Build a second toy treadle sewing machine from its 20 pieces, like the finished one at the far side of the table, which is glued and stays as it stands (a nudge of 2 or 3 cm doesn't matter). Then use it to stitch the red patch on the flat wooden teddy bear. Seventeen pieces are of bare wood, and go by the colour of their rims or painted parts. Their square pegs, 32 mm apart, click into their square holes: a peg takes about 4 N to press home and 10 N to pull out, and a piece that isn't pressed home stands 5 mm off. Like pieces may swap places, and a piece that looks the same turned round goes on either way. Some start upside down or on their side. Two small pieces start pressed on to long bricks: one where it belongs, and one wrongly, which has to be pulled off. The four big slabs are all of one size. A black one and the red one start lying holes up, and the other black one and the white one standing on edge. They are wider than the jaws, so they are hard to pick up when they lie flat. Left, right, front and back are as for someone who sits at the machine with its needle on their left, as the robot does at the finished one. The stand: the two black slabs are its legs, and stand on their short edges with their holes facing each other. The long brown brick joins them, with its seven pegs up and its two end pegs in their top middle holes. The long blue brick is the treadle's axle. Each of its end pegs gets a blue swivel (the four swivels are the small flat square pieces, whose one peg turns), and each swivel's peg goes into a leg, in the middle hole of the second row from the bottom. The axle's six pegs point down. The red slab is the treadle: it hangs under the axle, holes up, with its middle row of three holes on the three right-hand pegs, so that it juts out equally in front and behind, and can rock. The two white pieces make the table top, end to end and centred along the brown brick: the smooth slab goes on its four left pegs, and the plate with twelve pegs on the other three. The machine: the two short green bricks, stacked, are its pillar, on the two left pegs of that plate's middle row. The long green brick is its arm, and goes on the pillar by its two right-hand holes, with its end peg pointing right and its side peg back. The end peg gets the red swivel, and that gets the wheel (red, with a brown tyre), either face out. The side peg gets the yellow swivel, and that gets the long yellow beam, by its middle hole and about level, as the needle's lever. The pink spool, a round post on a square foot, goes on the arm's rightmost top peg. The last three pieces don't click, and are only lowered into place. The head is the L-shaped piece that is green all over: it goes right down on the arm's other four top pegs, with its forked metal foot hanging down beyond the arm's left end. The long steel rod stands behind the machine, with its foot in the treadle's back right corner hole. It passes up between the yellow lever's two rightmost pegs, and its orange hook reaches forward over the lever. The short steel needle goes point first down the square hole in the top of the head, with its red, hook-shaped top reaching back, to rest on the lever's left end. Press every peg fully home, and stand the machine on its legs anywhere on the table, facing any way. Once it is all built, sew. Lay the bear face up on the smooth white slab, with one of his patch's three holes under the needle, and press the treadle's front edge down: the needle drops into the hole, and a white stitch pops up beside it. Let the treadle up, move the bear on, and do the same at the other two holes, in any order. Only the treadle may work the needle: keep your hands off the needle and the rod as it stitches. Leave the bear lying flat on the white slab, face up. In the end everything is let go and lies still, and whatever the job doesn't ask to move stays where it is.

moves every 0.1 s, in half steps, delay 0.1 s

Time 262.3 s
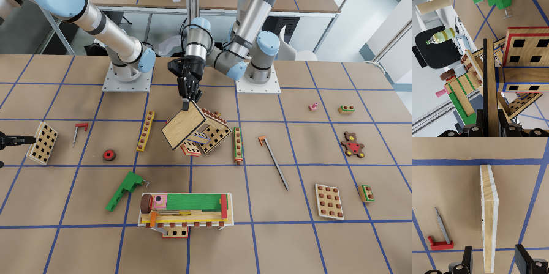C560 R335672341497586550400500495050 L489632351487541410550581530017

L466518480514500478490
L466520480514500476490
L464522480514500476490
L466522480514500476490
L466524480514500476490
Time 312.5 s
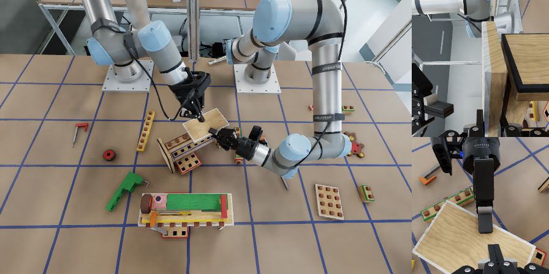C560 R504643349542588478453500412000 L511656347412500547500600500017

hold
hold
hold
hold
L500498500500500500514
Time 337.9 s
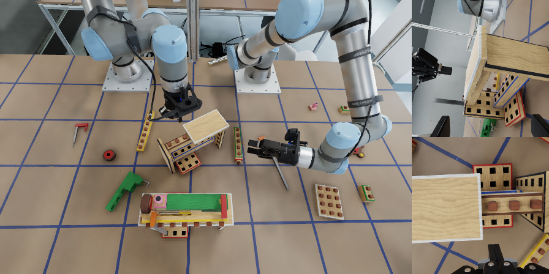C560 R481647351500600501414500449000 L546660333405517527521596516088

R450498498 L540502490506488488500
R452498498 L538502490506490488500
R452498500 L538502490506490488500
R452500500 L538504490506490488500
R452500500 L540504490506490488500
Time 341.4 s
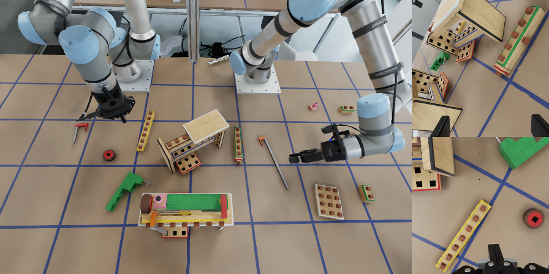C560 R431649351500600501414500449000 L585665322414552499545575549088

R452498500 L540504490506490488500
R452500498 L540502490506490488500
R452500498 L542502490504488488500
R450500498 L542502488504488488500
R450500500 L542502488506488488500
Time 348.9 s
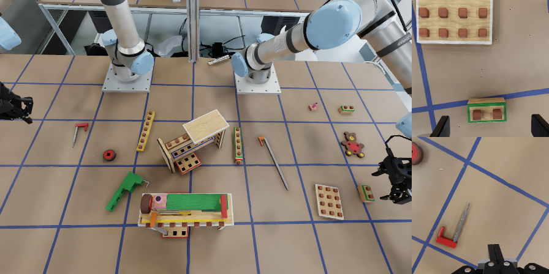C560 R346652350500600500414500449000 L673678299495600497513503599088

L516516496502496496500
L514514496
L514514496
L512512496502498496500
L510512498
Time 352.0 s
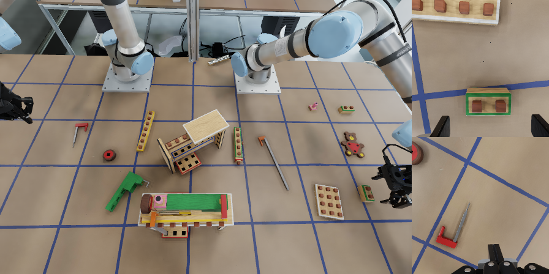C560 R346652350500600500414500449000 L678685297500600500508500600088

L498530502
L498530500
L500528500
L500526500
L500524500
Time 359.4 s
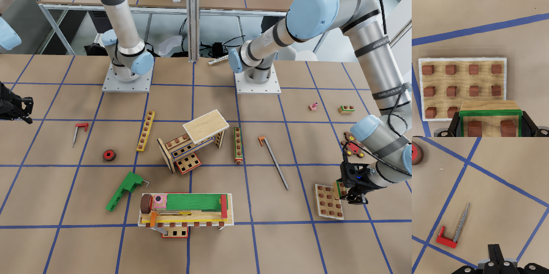C560 R346652350500600500414500449000 L641685298500600500516500599064

L488506498
L490506498
L490504500
L492504500
L492504500
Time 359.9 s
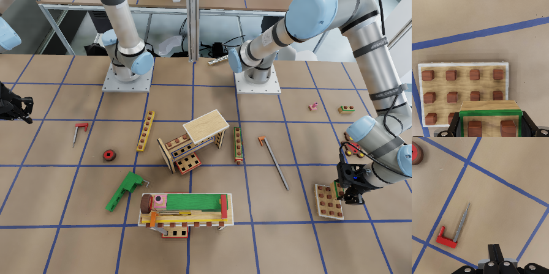C560 R346652350500600500414500449000 L639686298500600500516500599064

L492504500
L492504498
L492504498
L494504498
L494504498
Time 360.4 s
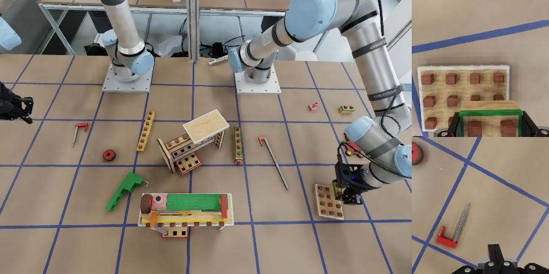C560 R346652350500600500414500449000 L638687298500600500516500599064

L494506500
L494506500
L494506500
L494506500
L494506500
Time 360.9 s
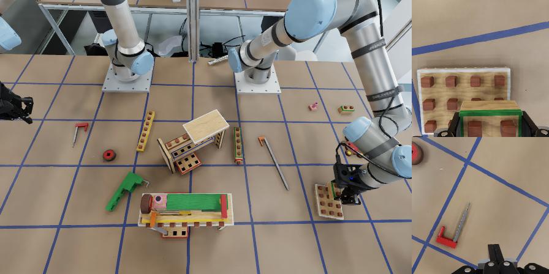C560 R346652350500600500414500449000 L637688298500600500516500599064

L494504500
L496502498
hold
hold
hold
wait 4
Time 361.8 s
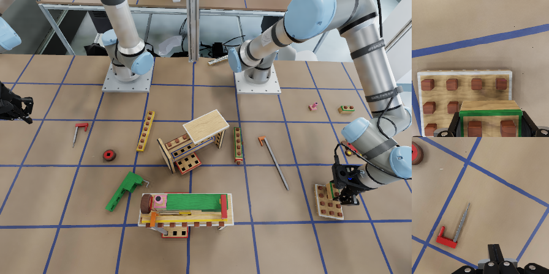C560 R346652350500600500414500449000 L637688298500600500516500599064

hold
L500502502
L498504502
L498506502
L498506502
L498504502
L500506502
L500506502
L500506500
L500506500
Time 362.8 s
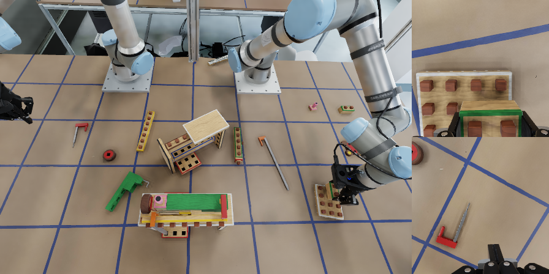C560 R346652350500600500414500449000 L637689298500600500516500599064

L500506500
L500506500
L500506500
L500506500
L500506500
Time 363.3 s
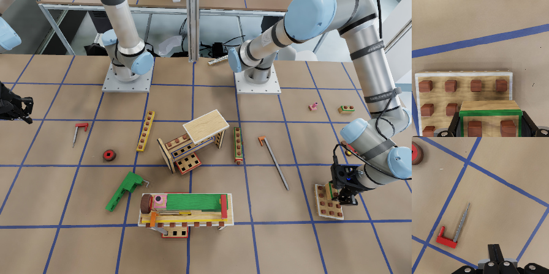C560 R346652350500600500414500449000 L637690298500600500516500599064

L500506500
L500506500
L500506500
L500506500
L500506500
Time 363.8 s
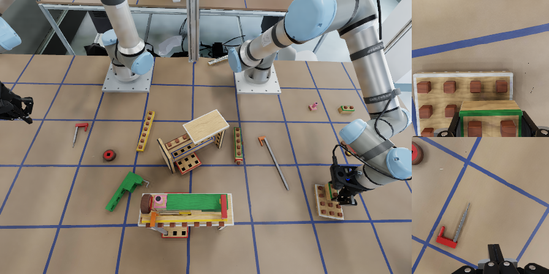C560 R346652350500600500414500449000 L637691298500600500516500599064

hold
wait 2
L500502502
L500504502
L500502500
L500504500
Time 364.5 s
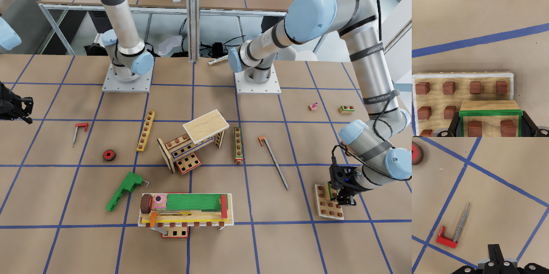C560 R346652350500600500414500449000 L637692298500600500516500599064

L500506500
L500506500
L500506500
L500508500
L500506500
L500506502
L500508502
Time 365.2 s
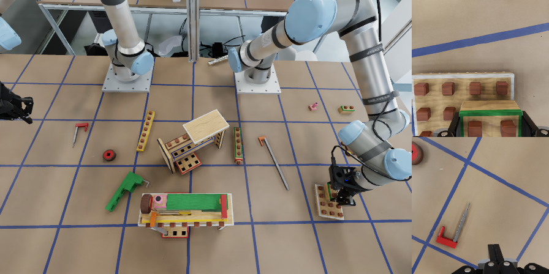C560 R346652350500600500414500449000 L637693298501600500516500599064

L500506502
L500506502
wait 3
L498504502
L498506502
L498506502
L498506502
L498506502
L498506502
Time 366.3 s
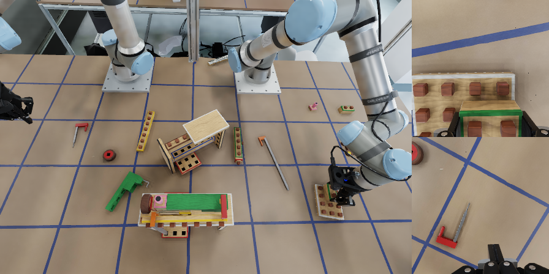C560 R346652350500600500414500449000 L637693298501600499516501599064

L498506502
L498506502
L498506502
L498504502
L498494502
L498484502
L498474502
L498462502
L500454500
L500448498
L500458498
L500468498
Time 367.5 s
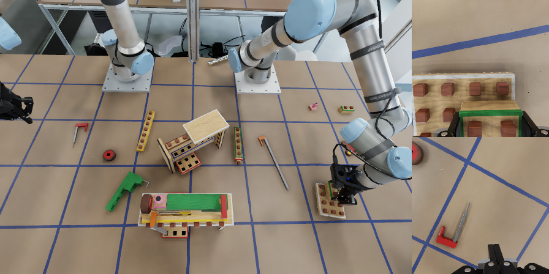C560 R346652350500600500414500449000 L636689298500600500516500599064

L500478498
L500484498
L500490498
L500494498
hold
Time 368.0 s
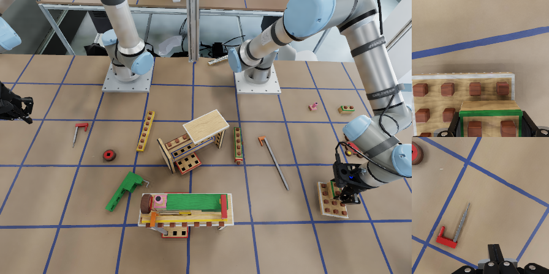C560 R346652350500600500414500449000 L636686298500600500516500599064

hold
hold
hold
hold
hold
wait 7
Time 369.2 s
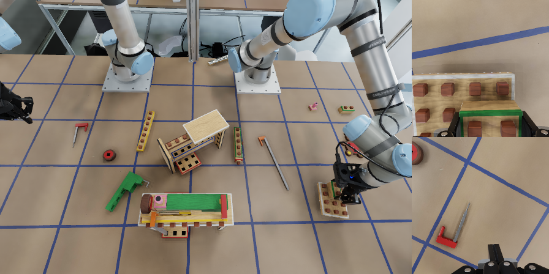C560 R346652350500600500414500449000 L636686298500600500516500599064

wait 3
L492480502
L484462504
L464428510
L448396512
L432370516500502500490
L422352520
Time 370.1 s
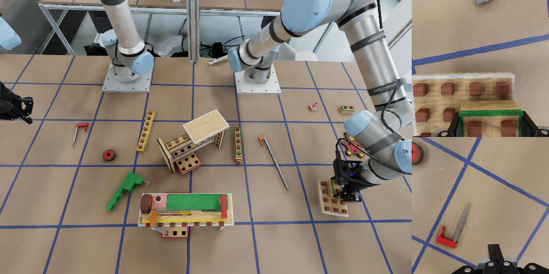C560 R346652350500600500414500449000 L632678299500600500516500599064

L414340522500510500490
L432374518498510500490
L430372520498516500490
L420374522498520500490
L404368527498524500490
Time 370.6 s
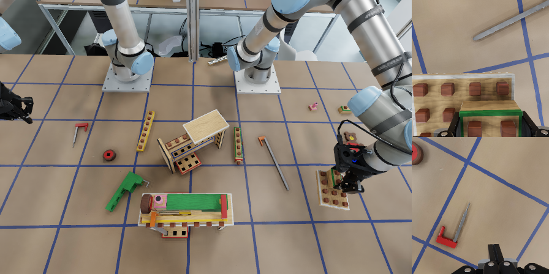C560 R346652350500600500414500449000 L621660302500600501520500598064

L410390525498522500490
L420416520498518500490
L434440516498514500490
L444458514500512500490
L450466512500510500490
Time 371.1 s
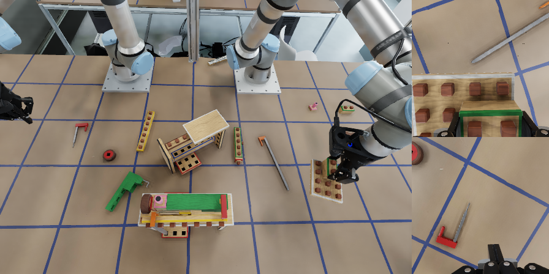C560 R346652350500600500414500449000 L608645306500600500531500595064

L454470512500510498490
L456472512498508498490
L460476512498508498490
L460482512498508500490
L458486512500508500490
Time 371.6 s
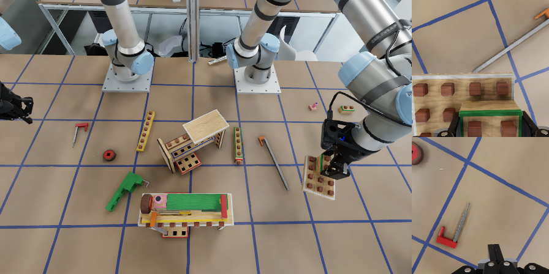C560 R346652350500600500414500449000 L601642307500600500535500594064

L456488512500508500490
L454490512500508500490
L452490514500508500490
L452492514498508500490
L452492514498508500490
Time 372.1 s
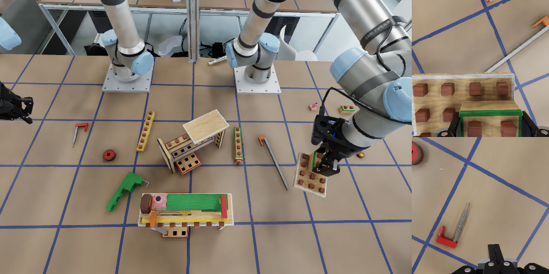C560 R346652350500600500414500449000 L595641309500600500539500592064

L456492512498506500490
L456492512498506500490
L456494512498508500490
L454494512498508500490
L454494512500508500490
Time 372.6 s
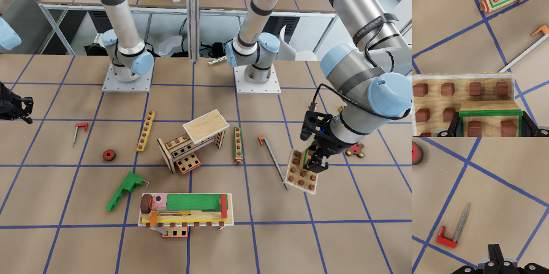C560 R346652350500600500414500449000 L589641311500600500542500591064

L452494512500508500490
L452494512500508500490
L452496514500508498490
L456496512498506498490
L456496512498506498490
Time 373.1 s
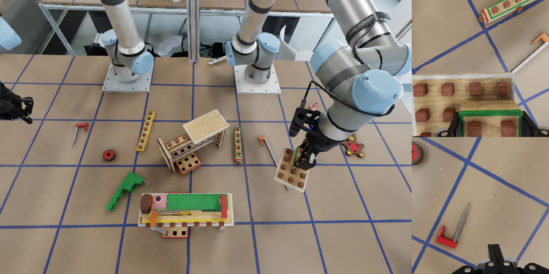C560 R346652350500600500414500449000 L581641313500600500546500589064

L456494512498508500490
L454494512498508500490
L454494512498508500490
L452494512498508500490
L452494512498508500490
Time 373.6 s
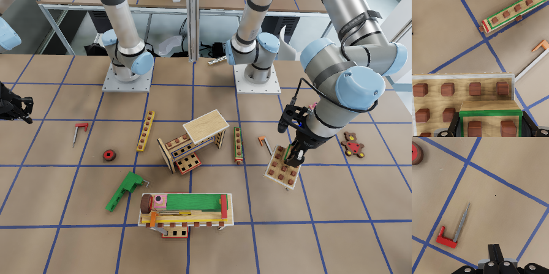C560 R346652350500600500414500449000 L575641315500600500549500587064

L452494512500508500490
L456496512500506500490
L456496512500506500490
L456496512500508500490
L454496512498508500490
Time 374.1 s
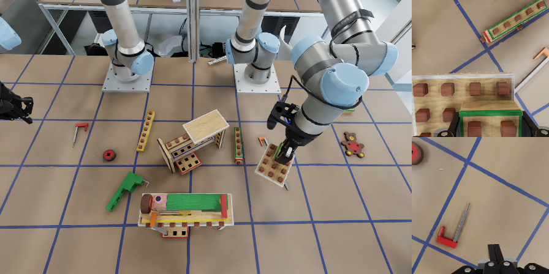C560 R346652350500600500414500449000 L567641317500600500553500585064

L454494512498508500490
L452494514498508500490
L452494512498508500490
L452494512498508500490
L456496512498506500490
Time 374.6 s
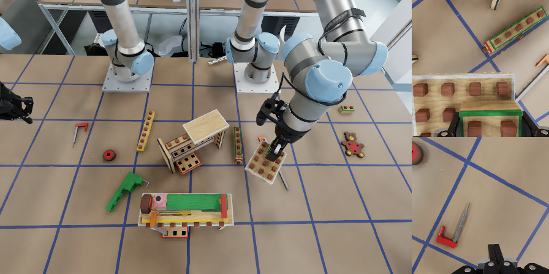C560 R346652350500600500414500449000 L560640319500600500556500583064

L456496512498506500490
L456496512500506500490
L454494512500508500490
L452494512500508500490
L452494512500508500490
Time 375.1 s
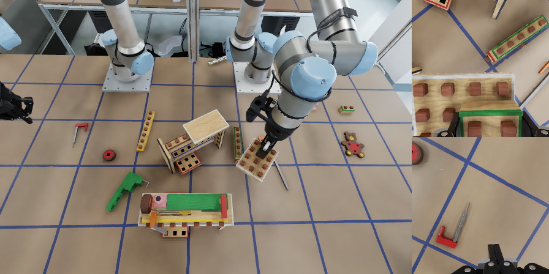C560 R346652350500600500414500449000 L554641321500600500559500580064

L452494512498508500490
L452494512498508500490
L456494512498508500490
L456496512498508500490
L456496512498508500490
